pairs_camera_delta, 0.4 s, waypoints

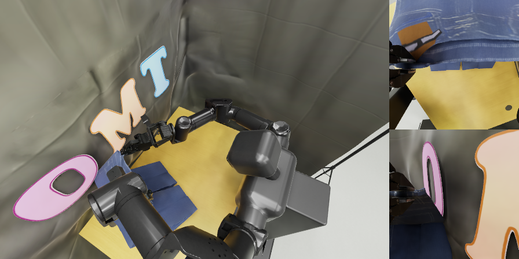R -329 106 869, -88 47 1, 23 41 88, 9. L -186 277 747, 15 31 94, 78 -62 8, 9. Camera 1309, 0 -57 -82

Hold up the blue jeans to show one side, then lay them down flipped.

R: position x=+40 y=+139 z=+44 rotation rx=+5.1 ry=+0.7 rz=-10.2 grip=-9 | L: position x=+69 y=+123 z=+60 rotation rx=+1.4 ry=-2.4 rz=-7.6 grip=-9
